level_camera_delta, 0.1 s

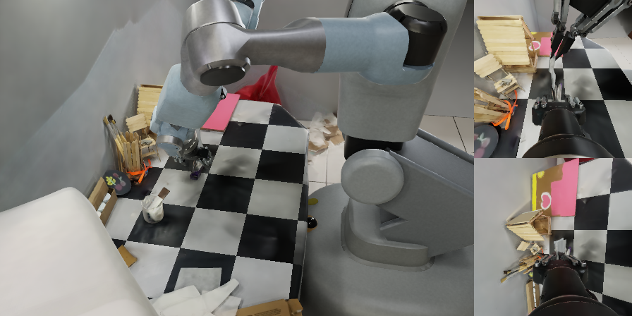R -108 684 1122, -36 93 6, 92 37 -16, 8. L -110 802 1070, 10 82 56, 98 0 -18, 52. Camera 817, 0 59 81, 100 0 0

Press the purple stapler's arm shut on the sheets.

R498504500500500500494 L500500500500500500501
